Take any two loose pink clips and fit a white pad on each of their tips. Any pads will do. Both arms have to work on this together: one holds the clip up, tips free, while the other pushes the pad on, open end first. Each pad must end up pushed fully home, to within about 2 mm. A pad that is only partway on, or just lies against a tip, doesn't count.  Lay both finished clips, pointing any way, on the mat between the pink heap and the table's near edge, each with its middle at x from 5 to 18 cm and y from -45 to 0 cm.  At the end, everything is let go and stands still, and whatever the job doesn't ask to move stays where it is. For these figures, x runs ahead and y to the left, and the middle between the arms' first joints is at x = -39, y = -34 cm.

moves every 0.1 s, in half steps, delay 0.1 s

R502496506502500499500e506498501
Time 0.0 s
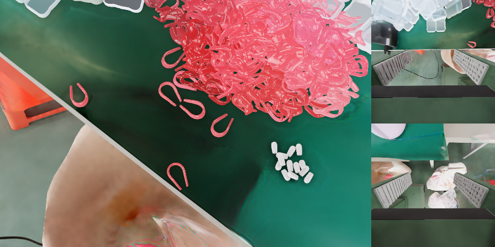C570 R583666198518595524578501437087e559653156 L425666346519596522577500437086e386650306

R507482528505498493500e520490502
R510466551510494490500e537480504
R508456568513492487500e551472503
R498452578514492486500e560462501
R483458578513490487500e567454500
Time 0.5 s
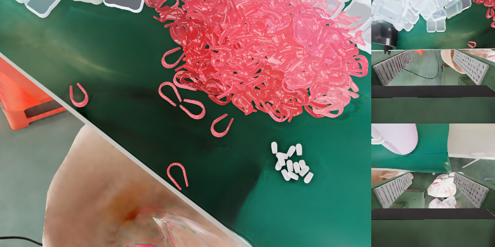C570 R585660208523592532580500441087e566649157 L425666346519596522577500437086e386650306

R471468569511490491500e572446497
R461484554505492496500e572440494
R455506533498496501500e568436492
R456524512495500504500e561436487
R460538491489504506500e554438485
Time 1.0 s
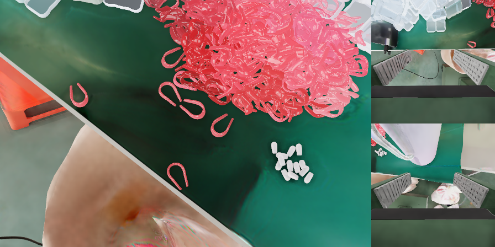C570 R573655226524588540585501447087e586633155 L425666346519596522577500437086e386650306

R467546475485508510500e544440485
R474546464486512511500e537448483
R483540463486514508500e527458483
R489532468488512507500e520468489
R495518481494506505500e511482491
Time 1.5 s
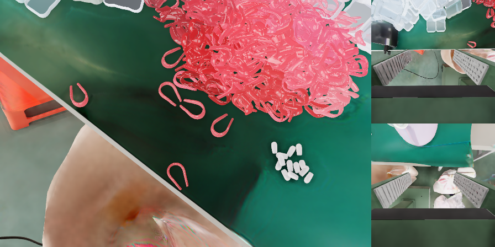C570 R565666218518595526579501439087e596619151 L425666346519596522577500437086e386650306

R501506492e503494498
hold
hold
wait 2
R483500521502518503460 L517506492494488499460
R470502542506534508460 L533514487492476499460
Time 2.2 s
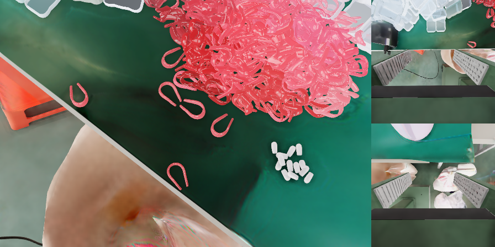C570 R564668217518595524576502435083e596618152 L426666346518596522579499438082e387650305

R455504562509544511460e447546584 L549520478487468500460
R445506575511554514460e428554596 L560524473484460500476
R430508579512556516475 L563524473484458500500
R432510575510556515490 L562526471484456500500
R435512572511556517500 L562526471486456501500
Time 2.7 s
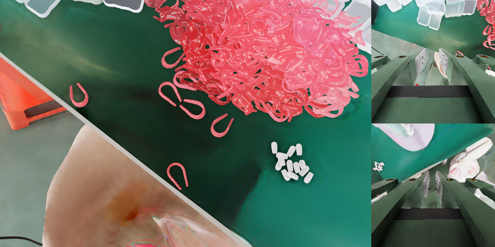C570 R551669236518595524535516408013e582627174 L440673340512598514595493471030e401648298

R437512571512556516500e418530558 L563524470487458503500
R443514576512556518500e419526549 L563524470488458504500
R450516581512556521500 L562524471488456504500
R462514584512554521500 L562524471488456504500
R470516588512554524500 L562524471488456504500
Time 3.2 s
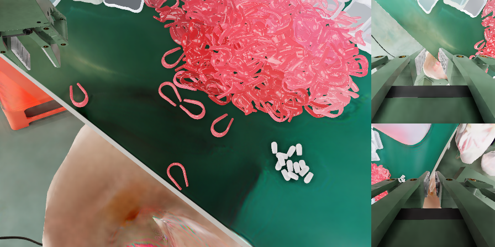C570 R536673257515595526477529407012e563632188 L457680332504600506599495515030e416644288

R479516589511554527500 L548518477491466505500
R487516590510554525500 L535514483494478505500
R491514592508554527500 L517506492497488502500e503494510
R493514590510554528500 Le491504517
R498514591507554528500
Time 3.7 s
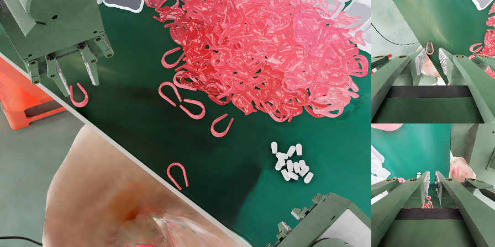C570 R532677283505595530426524437012e552630196 L467684327500600500592500538030e423639285

R498514591504552527500
R498512591503554526500e454464542
R500512592502556524500e452450546
R496510572502542519500 Le490504516
R499506550502530512500 Le488504517
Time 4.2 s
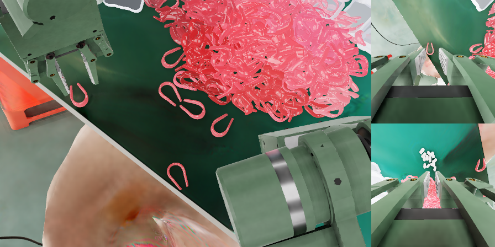C570 R531681308498594534401504484012e542621207 L467684327500600500592500538030e423639286

R500502526499516506500
R498498504
hold
hold
hold
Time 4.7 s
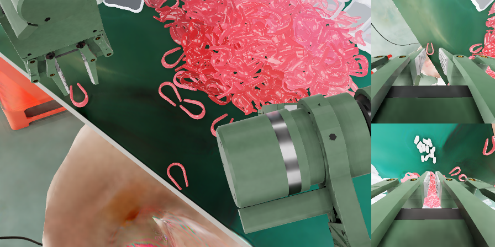C570 R531682313498594534400500495012e539616210 L467684327500600500592500538030e422640287

hold
hold
hold
R499510498 L499512493
R496520495 L498524488
R497528493 L496530485500498500500
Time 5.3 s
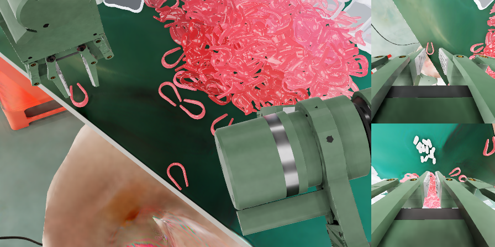C570 R531683312498594534400500494012e538616210 L467685327500600500592500538030e421641287

R495534491 L496530485
R495528491 L498528491
R495520494 L499528496
R499520498 L499520498e485510510
R500520500 L497512500e487506513
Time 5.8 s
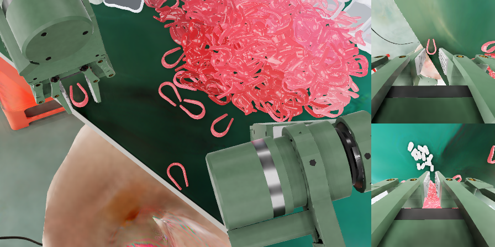C570 R530690311498594534400500494012e538621207 L466693324500600500592500539030e418644284

R499514498 L498506501500498500495
R500510500e510502497 L500502500500498500495
R500504500e512500498 L500500500500500500495
R504500499 L499500498500500500491
L499500498500500500491
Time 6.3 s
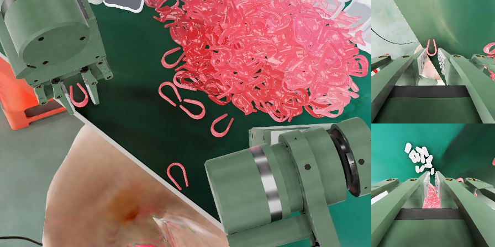C570 R530693311498594534400500494012e538621207 L466694325500600500592500540025e416645285

L500500500500500500491
L500500500500500500491
L500500500500500500495
R502500499 L502474499500500500495
R503500498 L502446499500502500495
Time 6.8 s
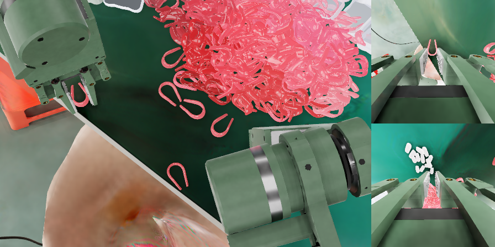C570 R530693311498594534400500494012e538621207 L466693324500600500592500540020e416645285

R502500499500498500495 L521446488494518489505
R500500500500498500495 L538454477487534480500
R500500500500500500495 L537472478486540476500
R502500499502500499495 L537486478488544472500
R500500500500500500495 L531492478489544470500
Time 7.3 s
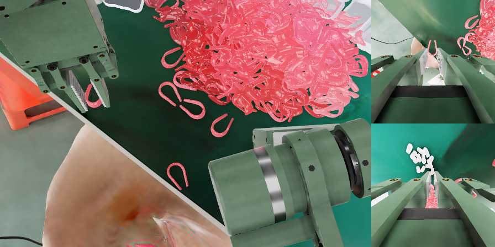C570 R530693310498594534400500494006e539621207 L472682320512599490598490519020e419641288

R500502500500500500495 L529494479491544469500
R500498500502500499505 L528496480494544467500
L526498482494542464500e463518514
L526498482497540461500
L526498482500540462500
